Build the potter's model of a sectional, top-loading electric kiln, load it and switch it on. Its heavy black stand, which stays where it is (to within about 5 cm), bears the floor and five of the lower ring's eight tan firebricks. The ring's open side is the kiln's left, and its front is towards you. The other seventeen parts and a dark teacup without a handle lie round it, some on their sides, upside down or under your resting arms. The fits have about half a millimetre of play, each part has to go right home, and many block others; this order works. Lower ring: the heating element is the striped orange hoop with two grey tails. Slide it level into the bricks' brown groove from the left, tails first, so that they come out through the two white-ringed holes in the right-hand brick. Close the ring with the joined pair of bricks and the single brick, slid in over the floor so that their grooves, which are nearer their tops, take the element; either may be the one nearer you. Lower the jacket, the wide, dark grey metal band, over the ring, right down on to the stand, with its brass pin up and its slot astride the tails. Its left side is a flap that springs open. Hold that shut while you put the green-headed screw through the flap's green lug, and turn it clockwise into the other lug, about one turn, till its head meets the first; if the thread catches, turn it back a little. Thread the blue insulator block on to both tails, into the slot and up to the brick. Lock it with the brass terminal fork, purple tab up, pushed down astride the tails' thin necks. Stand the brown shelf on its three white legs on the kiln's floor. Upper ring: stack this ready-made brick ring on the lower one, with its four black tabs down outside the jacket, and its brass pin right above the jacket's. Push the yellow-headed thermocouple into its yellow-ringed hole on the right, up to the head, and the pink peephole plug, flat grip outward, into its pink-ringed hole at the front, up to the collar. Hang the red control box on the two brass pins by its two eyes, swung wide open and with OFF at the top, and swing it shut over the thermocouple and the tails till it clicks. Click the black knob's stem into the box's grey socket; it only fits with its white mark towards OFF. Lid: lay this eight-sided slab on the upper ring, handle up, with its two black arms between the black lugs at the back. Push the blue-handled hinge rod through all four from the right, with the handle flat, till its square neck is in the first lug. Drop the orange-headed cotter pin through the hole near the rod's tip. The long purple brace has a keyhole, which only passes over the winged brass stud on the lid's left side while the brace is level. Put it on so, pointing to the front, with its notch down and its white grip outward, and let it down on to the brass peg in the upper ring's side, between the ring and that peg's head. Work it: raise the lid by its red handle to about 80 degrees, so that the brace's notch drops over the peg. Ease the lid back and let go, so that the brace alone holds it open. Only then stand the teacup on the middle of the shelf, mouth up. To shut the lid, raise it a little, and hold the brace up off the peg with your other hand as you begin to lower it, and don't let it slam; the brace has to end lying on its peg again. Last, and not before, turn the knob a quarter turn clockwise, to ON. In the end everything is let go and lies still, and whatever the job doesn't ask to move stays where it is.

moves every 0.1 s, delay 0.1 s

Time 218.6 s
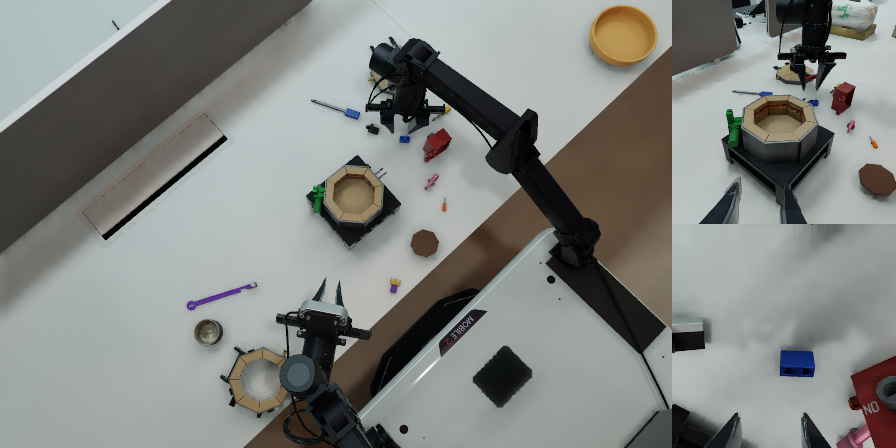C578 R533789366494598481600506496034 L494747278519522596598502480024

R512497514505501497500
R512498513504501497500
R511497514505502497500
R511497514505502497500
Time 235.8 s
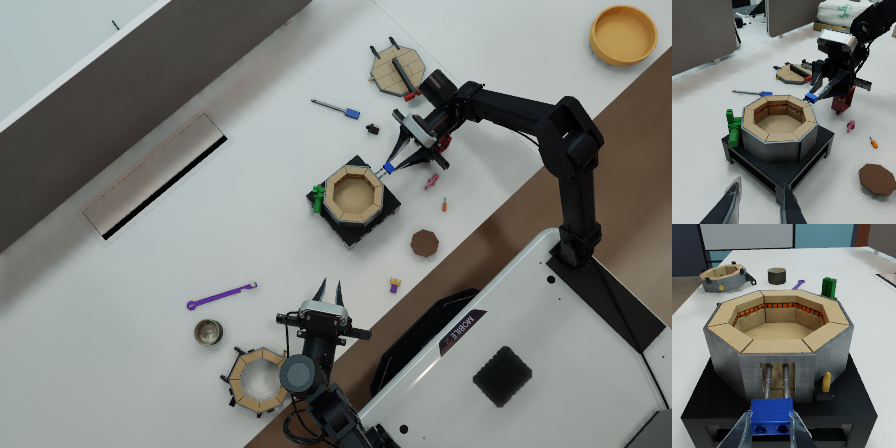C578 R526777341426516435434500575023 L494747278519522596598502480024

R503499509503503499490
R504498510504503500490
R504499510504503500490
R503499509504502500490
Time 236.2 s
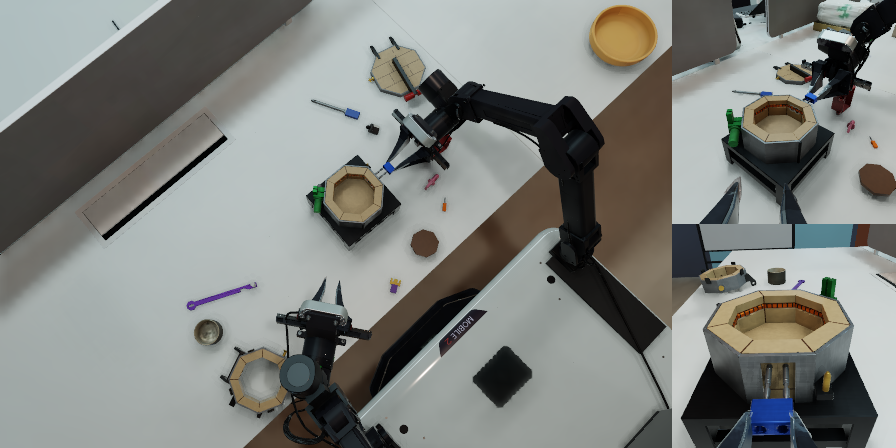C578 R526777341426516435435501576023 L494747278519522596598502480024

R503499510504502499490
R503499510503503499490
R504501509503503499490
R503502510503503499490
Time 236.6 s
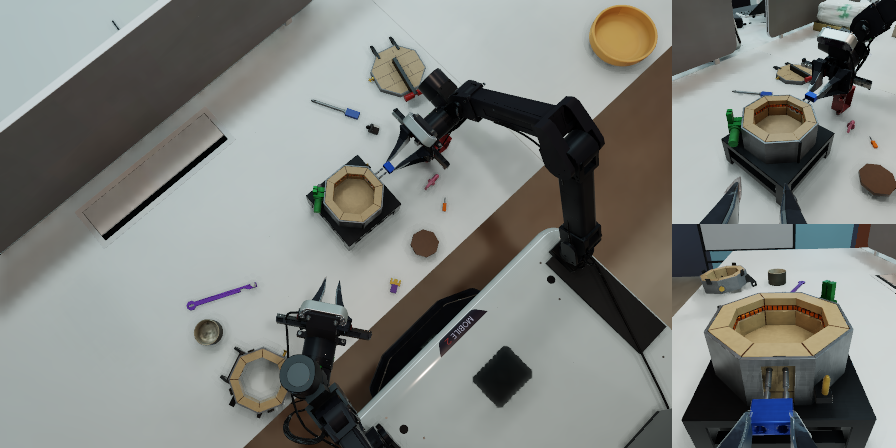C578 R526777341426516435434500575023 L494747278519522596598502480024

R503500510504503500490
R503500510504503500490
R503500510503503499490
R503499510503503499490
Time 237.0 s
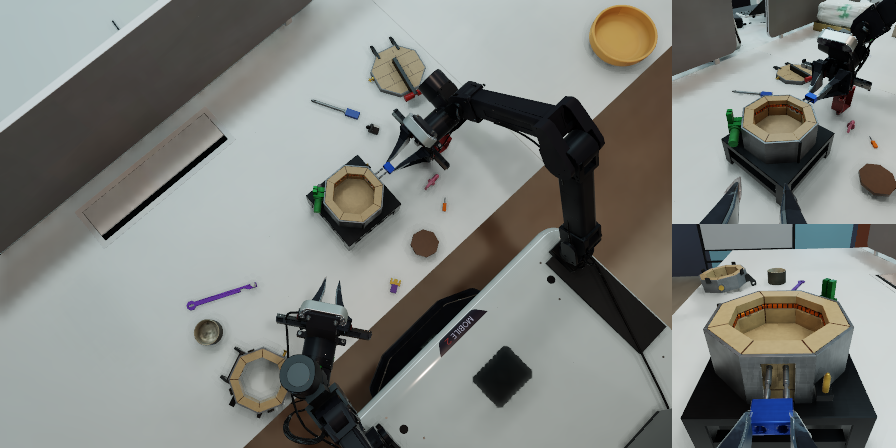C578 R526777341426516435434500575023 L494747278519522596598502480024

R503499510503503499490
R503499510503503499490
R503500510503503499490
R503499510504502499490
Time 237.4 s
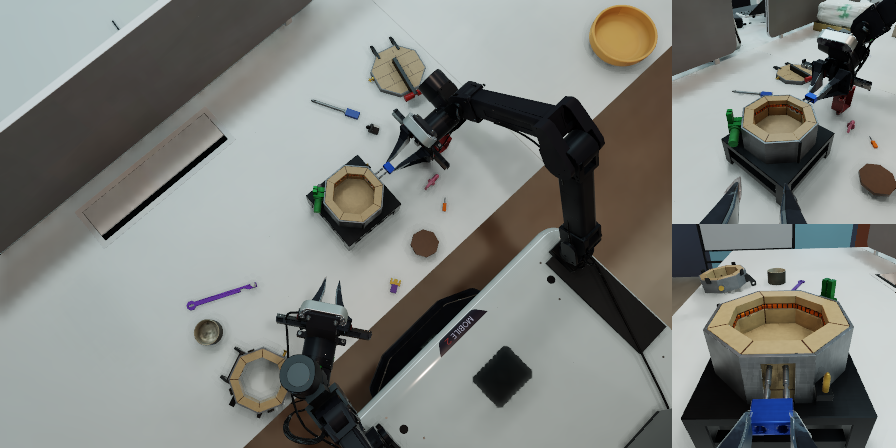C578 R526777341426516435435501576023 L494747278519522596598502480024

R503499510504502500490
R504501509504503499490
R504503509503503499490
R503502510503503499490
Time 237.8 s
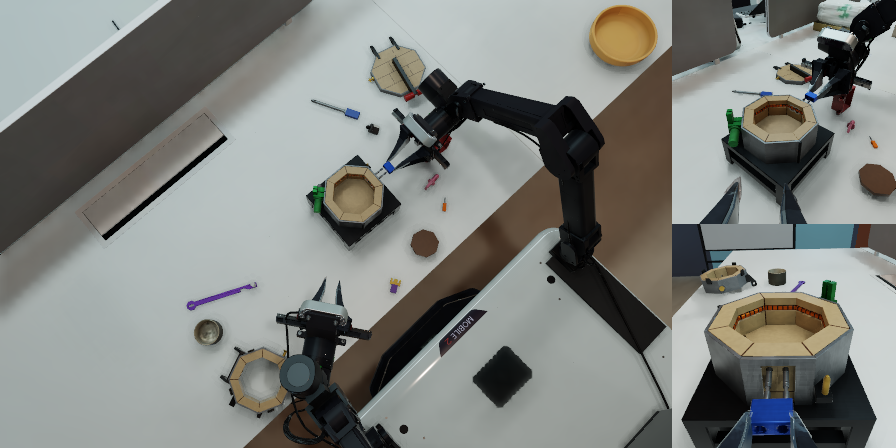C578 R526777341426516435434500575023 L494747278519522596598502480024

R503500510503503499490
R503500510503503499490
R503500511504503500490
R502500511504503500490
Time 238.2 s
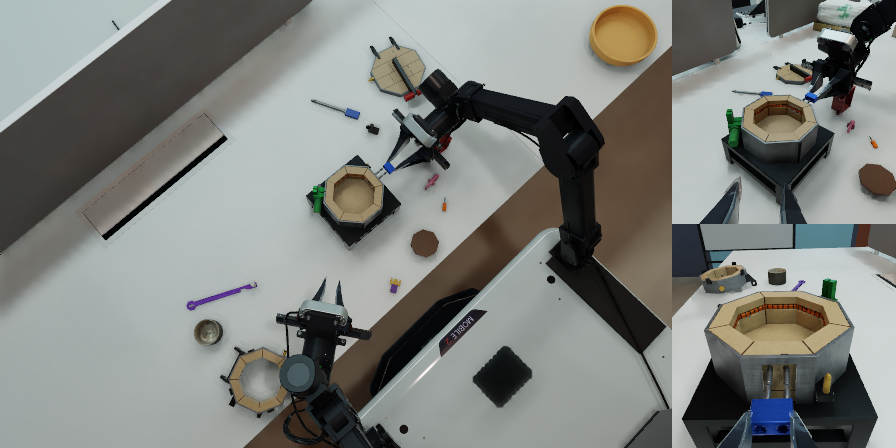C578 R526777341426516435434501575023 L494747278519522596598502480024

R502500510503503500490
R503500510503503499490
R503500510503503499490
R503500509503503499490
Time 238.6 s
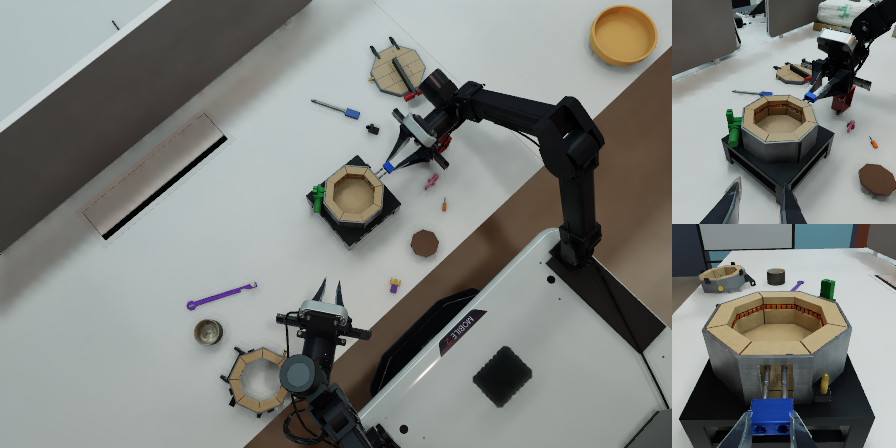C578 R525777342425516435435500576023 L494747278519522596598502480024

R503500510503503499490
R503500510503503499490
R503500510503503499490
R503500510503503499490
R503499510504503500490
R503499510504503500490
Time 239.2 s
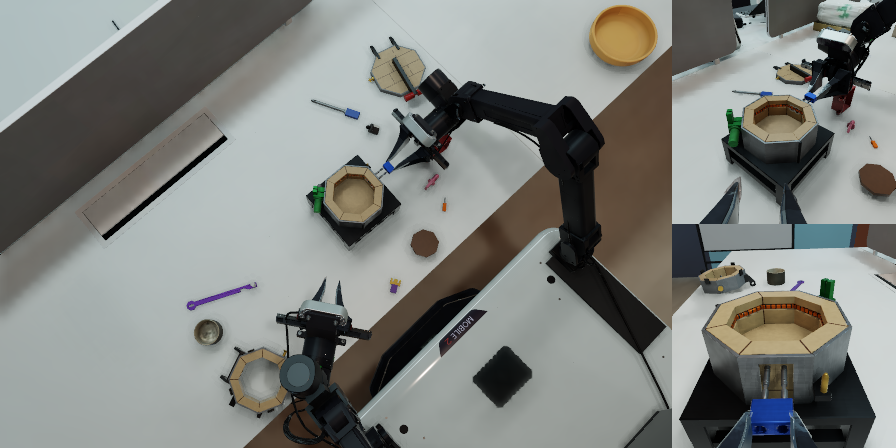C578 R525777342425516435435501576023 L494747278519522596598502480024

R503500510504503499490
R504499510503503499490
R504499510503503499490
R503499510504503499490
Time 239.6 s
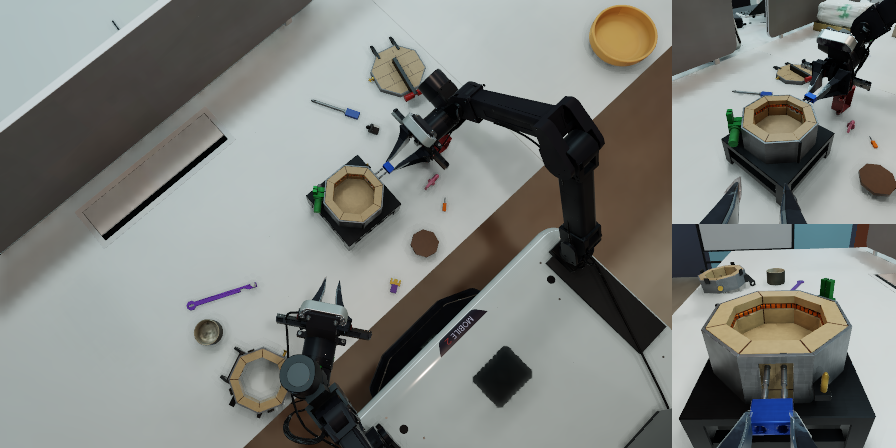C578 R525777341425516435435501576023 L494747278519522596598502480024

R503499509504503500490
R503499510504503500490
R503499510504503499490
R503499510503503499490
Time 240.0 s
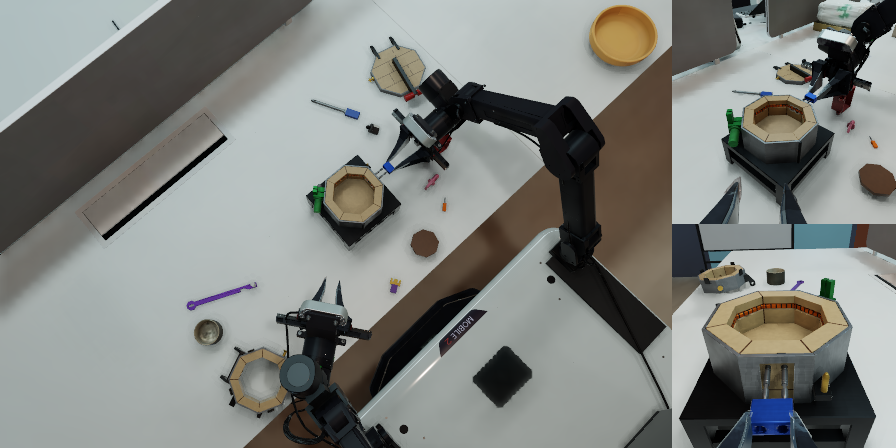C578 R525777341425516436435500576023 L494747278519522596598502480024

R503499510503503499490
R503499510504503499490
R503499510504503499490
R503499510504503499490
R503499510504503499490
R503499510504503499490
R502501509503502499490
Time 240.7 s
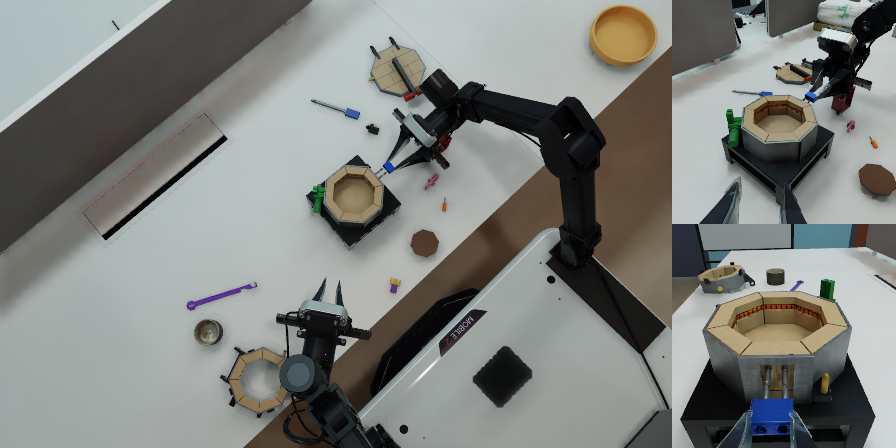C578 R526777342425517436435500576023 L494747278519522596598502480024

R501501506
R501502502
R501503501
R501503502
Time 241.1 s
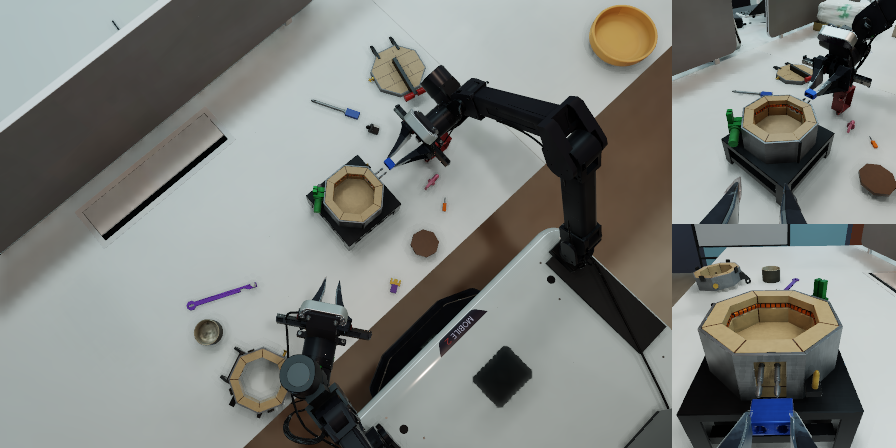C578 R526776343424518437436499577023 L494747278519522596598502480024

R500504499
R499505496
R498505495
R498502497
hold
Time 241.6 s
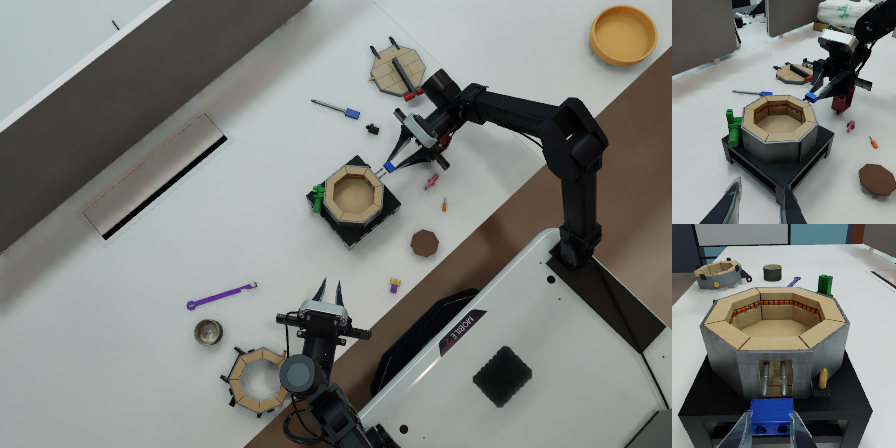C578 R526777341424518437436499577023 L494747278519522596598502480024

R500502502
R500502502
R500502502
R500502502
R500502502
R500502502
R500502502
R500502502
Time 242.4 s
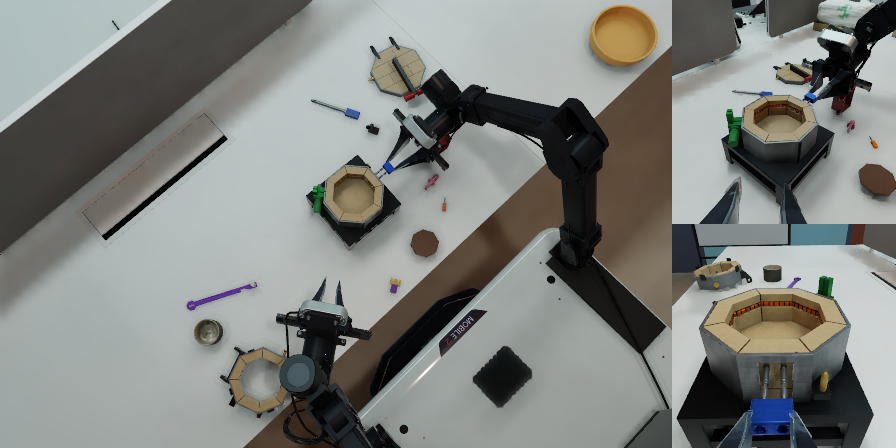C578 R525777342424518437436499577023 L494747278519522596598502480024

R501501501
hold
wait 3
R498500498
R495500496
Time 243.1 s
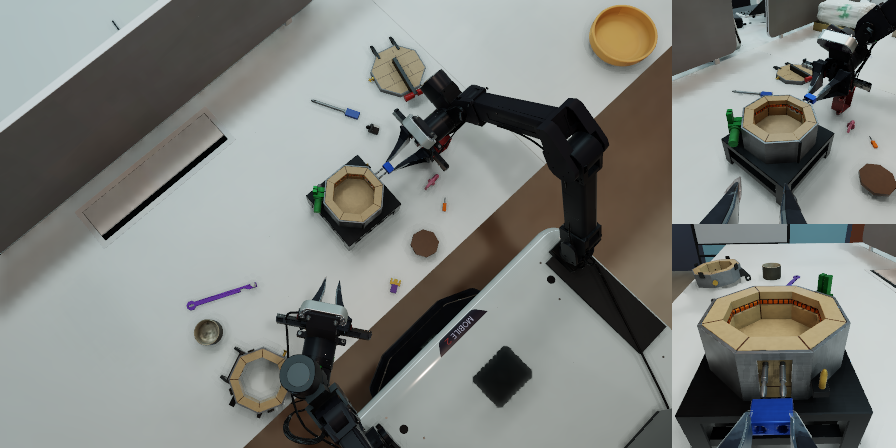C578 R525778342424519438436499577023 L494747278519522596598502480024

R495499497
R495499496
R494499494499499501490
R493499494
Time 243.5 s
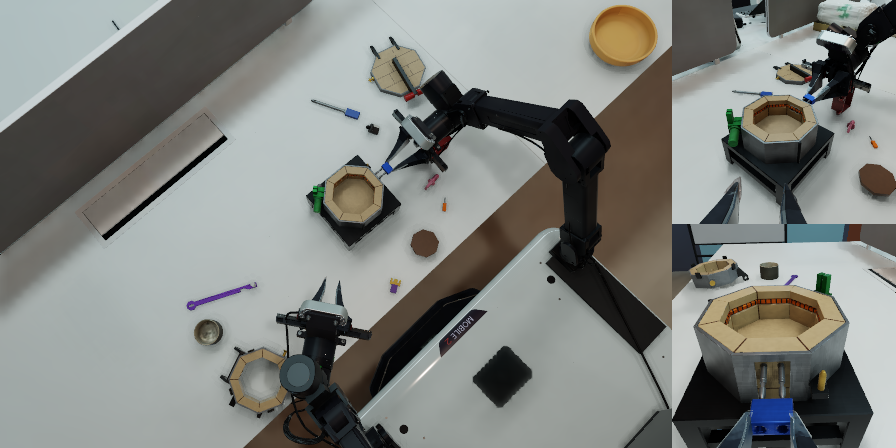C578 R525778341423519438437500578023 L494747278519522596598502480024

R500500500500500500490
R500500500
hold
hold
